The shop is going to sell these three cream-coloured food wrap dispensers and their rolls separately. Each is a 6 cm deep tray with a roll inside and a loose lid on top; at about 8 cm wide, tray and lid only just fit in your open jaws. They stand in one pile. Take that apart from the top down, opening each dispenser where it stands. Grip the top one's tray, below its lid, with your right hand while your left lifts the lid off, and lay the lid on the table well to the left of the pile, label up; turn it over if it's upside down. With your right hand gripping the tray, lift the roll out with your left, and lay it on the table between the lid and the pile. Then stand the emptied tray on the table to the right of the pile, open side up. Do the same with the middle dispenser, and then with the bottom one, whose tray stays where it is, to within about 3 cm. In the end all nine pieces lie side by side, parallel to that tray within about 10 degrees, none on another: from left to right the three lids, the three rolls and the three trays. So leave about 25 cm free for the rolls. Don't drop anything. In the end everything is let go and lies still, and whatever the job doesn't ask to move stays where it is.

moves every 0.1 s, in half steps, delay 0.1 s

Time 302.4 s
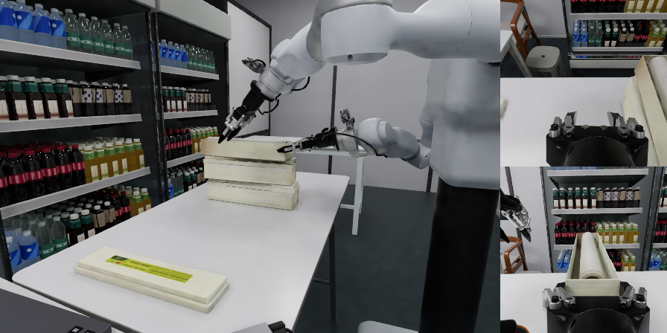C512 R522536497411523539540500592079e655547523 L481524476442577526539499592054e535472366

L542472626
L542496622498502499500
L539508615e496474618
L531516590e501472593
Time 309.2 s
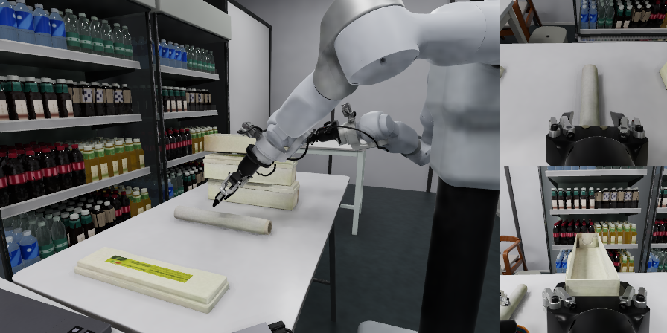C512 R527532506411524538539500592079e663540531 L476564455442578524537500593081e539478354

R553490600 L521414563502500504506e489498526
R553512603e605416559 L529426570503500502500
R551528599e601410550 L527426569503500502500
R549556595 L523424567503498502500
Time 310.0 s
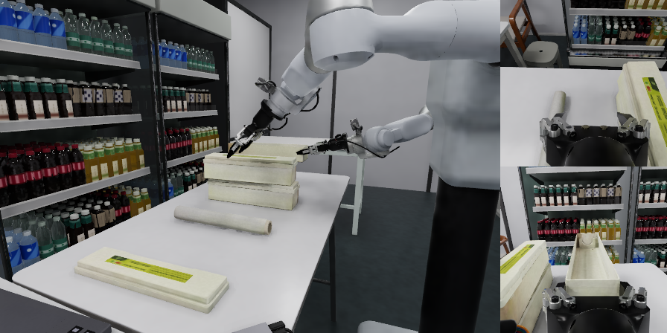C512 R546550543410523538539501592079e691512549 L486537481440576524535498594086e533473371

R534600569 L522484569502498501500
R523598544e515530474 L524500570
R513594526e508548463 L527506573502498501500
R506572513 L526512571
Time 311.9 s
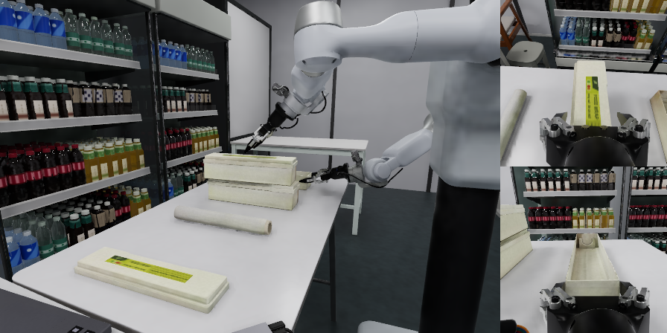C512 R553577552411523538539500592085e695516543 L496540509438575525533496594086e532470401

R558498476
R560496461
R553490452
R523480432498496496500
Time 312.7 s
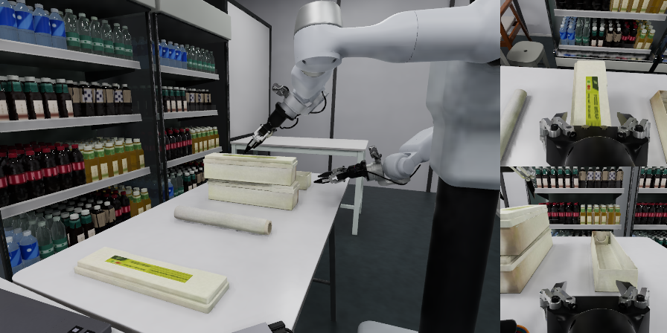C512 R561571530411527537538498593085e700516540 L496540509438575525533496594086e532470401

R444454402496496495500
R441452399495496497500
R440452396495496497500
R446458406498498496500e448580430
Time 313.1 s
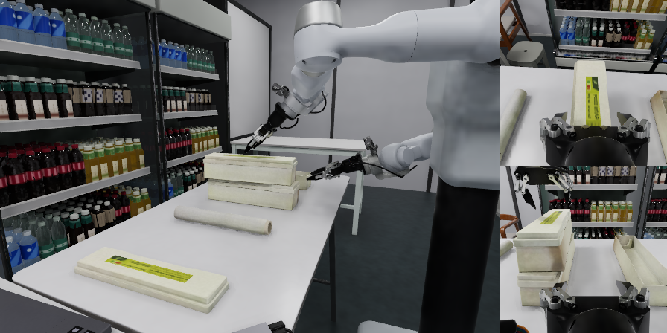C512 R549563511412532534535499594085e693531530 L496540509438575525533496594086e532470401

R450464415497498498500e448570430
R462478434
R471486451
R485498470
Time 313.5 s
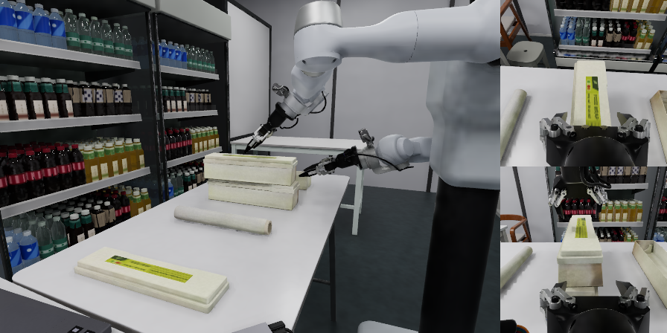C512 R540557494412534532535500594085e683544518 L496540509438575525533496594086e532470401

R491502483
R496504495
R498504499
R500504500
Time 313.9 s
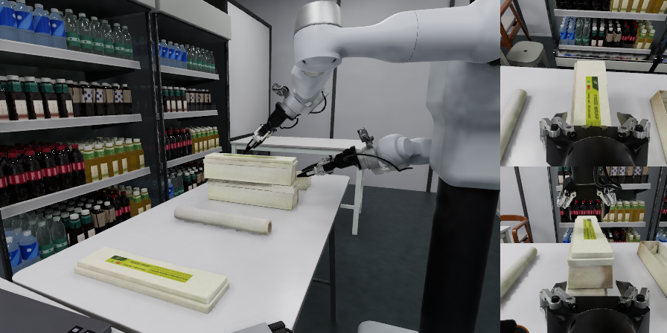C512 R539556492412534532534501594085e681546516 L496540509438575525533496594086e532470401

R500504500
hold
hold
hold
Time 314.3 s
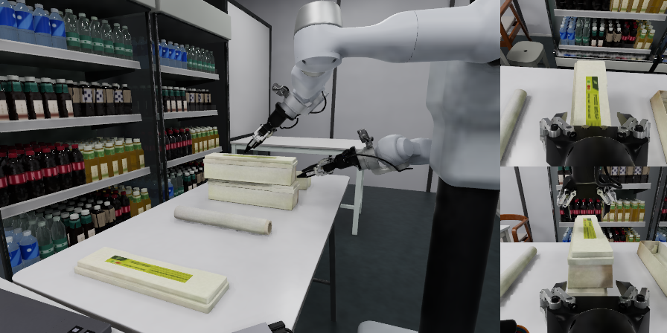C512 R539557492412534532534500594085e680546516 L496540509438575525533496594086e532470401

hold
R497500501 L500502500
R495500501 L500504500
R484500504501498503500 L501512498
R475500506502498504500 L501516498e500490504
R466500515504500509500 L501522498e501490505
R459500518503500511500 L497520498
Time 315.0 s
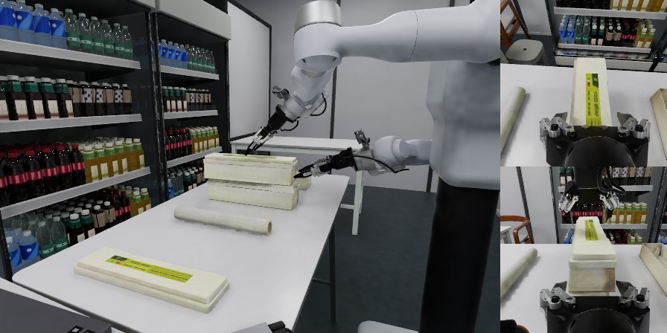C512 R535557493411531532533500594085e678546516 L497543509439575525533496594086e532470401

R462504517504500509500 L498524499
R465498517504502509500 L500526500
R475500511503502506500 L500524500
R483500506501500505500 L501522498
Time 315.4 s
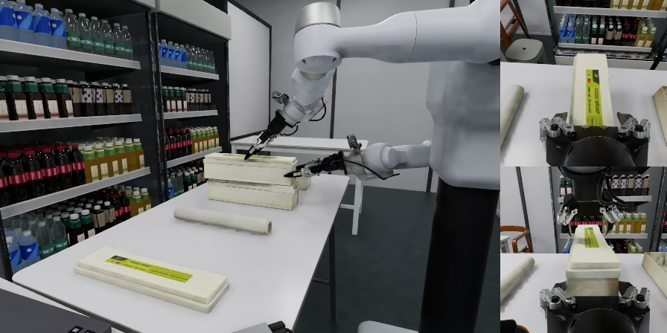C512 R528557496409525533534500594085e674547517 L496547509438575525533496594086e532471402

R492500502 L501516498
L501512498
R500500500500500500460 L500506500500500500460e501490503
R500500500500500500460 L500504500500500500460e501488503
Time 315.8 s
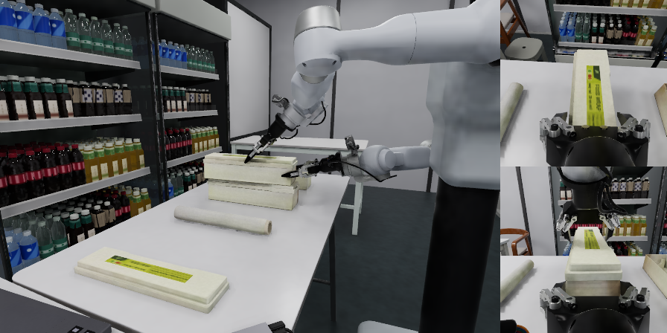C512 R527557497408523533534500594079e673547517 L496550509439575525533496594079e532472402

R500500500500500500460 L498500499500502500460
R500500500500500500460 L498500499500500500460
R500500500500500500460 L499500497500500500460
hold
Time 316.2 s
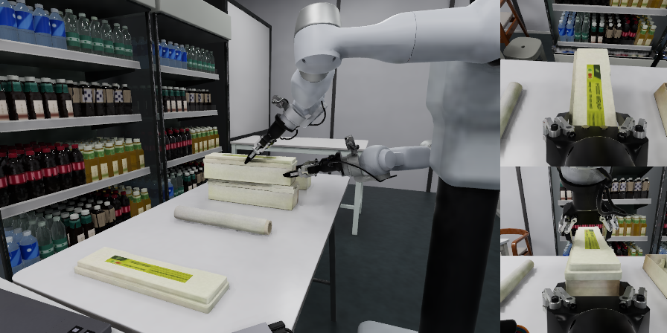C512 R527557497408523533534500594079e673547517 L496550509439575525534496594080e532470402

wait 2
L500490500
L500480500
L494466487
L488458472
L474460441
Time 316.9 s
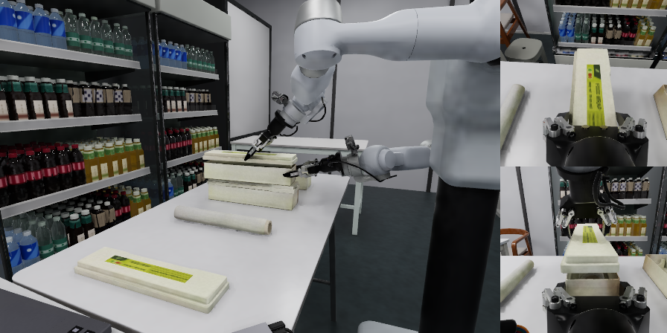C512 R527557497408523533534500594079e673548517 L496546507439575525534496594080e532468399

L467466418
L455484390500502500490
L451498377
L449518369
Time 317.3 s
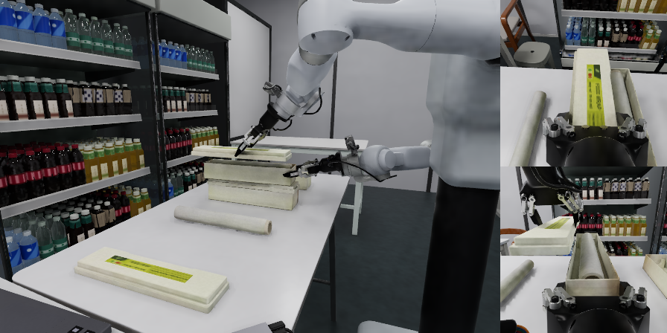C512 R527557497408523533534500594079e673548517 L486541485439575526535496594080e532465378

L454528376500502500490e526524376
L456542377e535534381
L458552378499502497490
L458554378
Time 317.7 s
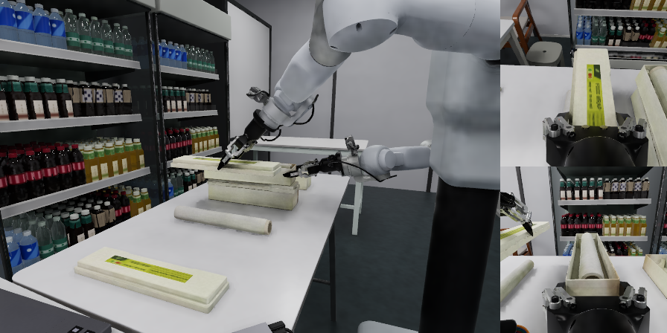C512 R527557497408523533534500594079e673548517 L477546463439574527536496593080e537468356

L455554374
L454556373500500500490e552528415
L449554373e553530422
L450556371499498497490
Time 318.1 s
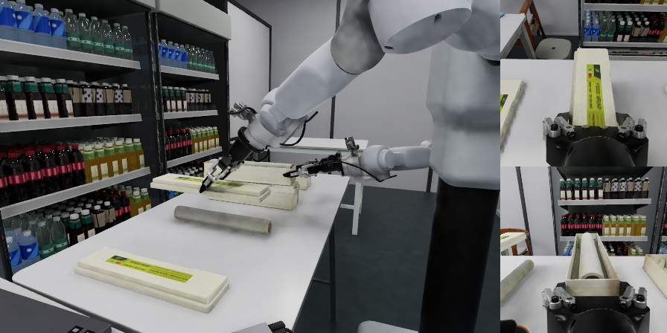C512 R527557497408523533534500594079e673548517 L468557439439574528538496592080e546471339

L449552373
L453560382498500499490
L459572395
L474578429e510530492
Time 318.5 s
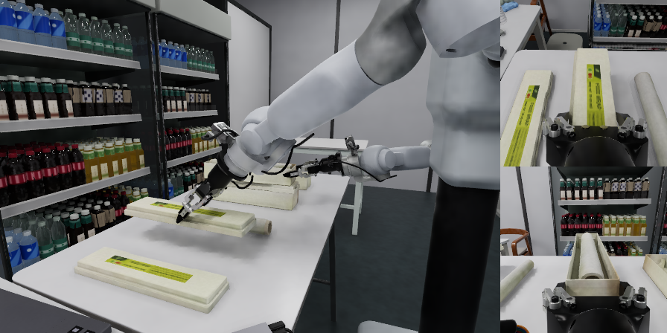C512 R527557497408523533534500594079e673548517 L458569415441575530540495592080e554475329

L483578453e501536503
L495564481
L497550494
L497530501
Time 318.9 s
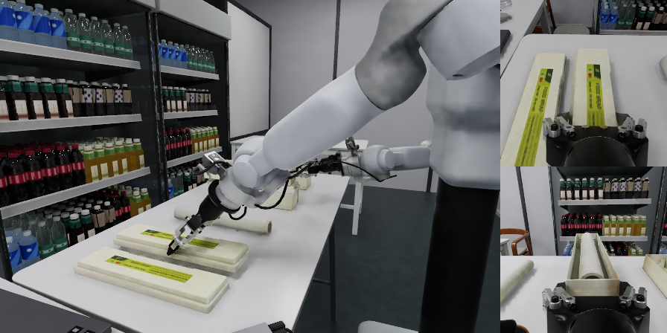C512 R527557497408523533534500594079e673548517 L456581409440575528539496592080e554479329

L500518500
L498506499499500502514
L500504500499500502508
L500504500500500500507
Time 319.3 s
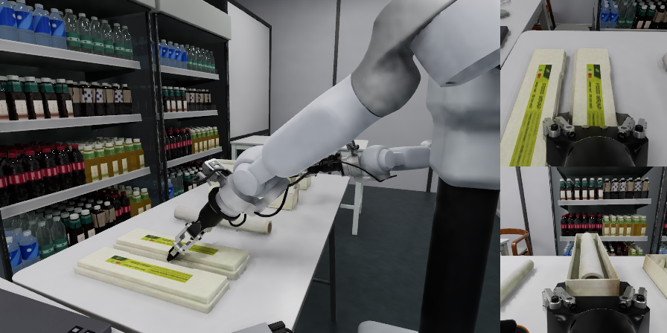C512 R527557497408523533534500594079e673548517 L456584409440575528539496592082e554480331

hold
hold
hold
hold
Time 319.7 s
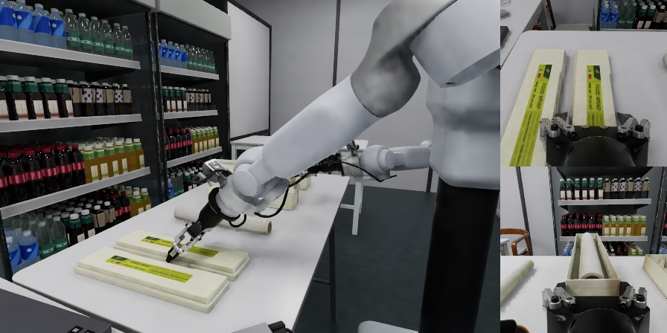C512 R527557497408523533534500594079e673548517 L456584409440575528539496592086e554480331

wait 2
L500488500
L500476500
L502450508
L504432516
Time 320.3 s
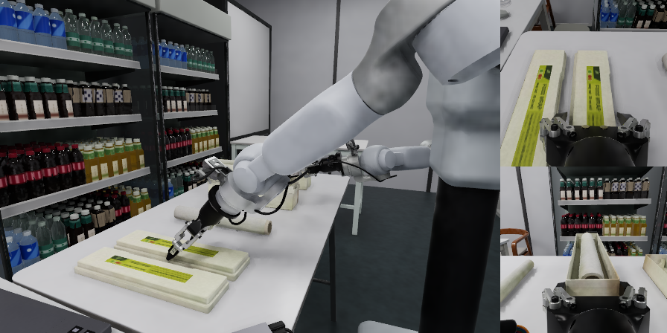C512 R527557497408523533534500594079e673548517 L457582409440575528539497592086e554479330

L514418548502500501467
L523416571502500501467
L538424606502502501476
L547434622500500500493e471512534
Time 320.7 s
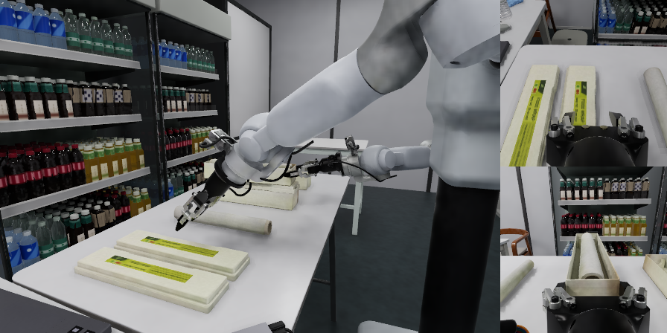C512 R527557497408523533534500594079e673548517 L460568418440575526537497593057e554476330

L553442631e464520546
L553446628
L550446624500502500500
L549442626
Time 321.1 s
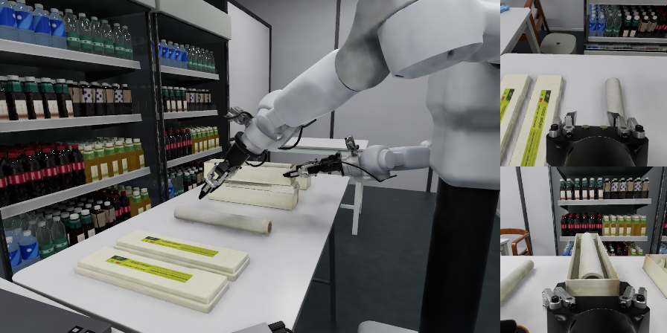C512 R527557497408523533534500594079e673548517 L471556444441576525536498593054e545478342

L549438630499500502500
L551440627e457518598
L550446629e464520602
L548458620501500498500
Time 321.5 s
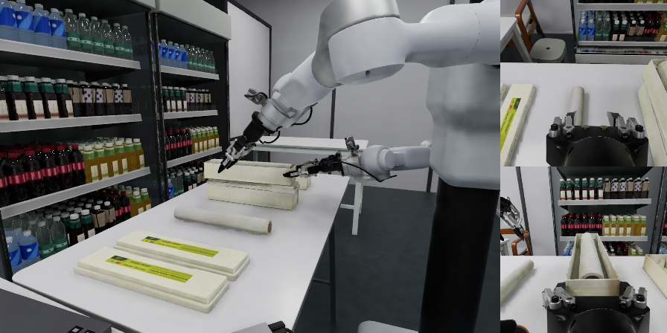C512 R527557497408523533534500594079e673548517 L481545470440576524536499593054e537480361

L545472621
L545476626500498500500
L546498619
L542508615499498502500
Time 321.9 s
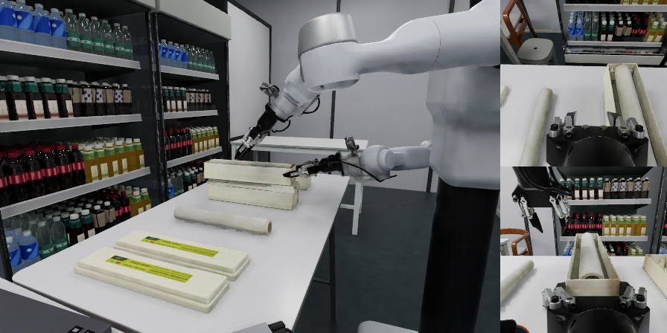C512 R527557496408523533534500594079e673548517 L491542495441577524535499594054e532481384

L532518584
L525522561498498499500e505488575
L508518530e503476543
L500506516
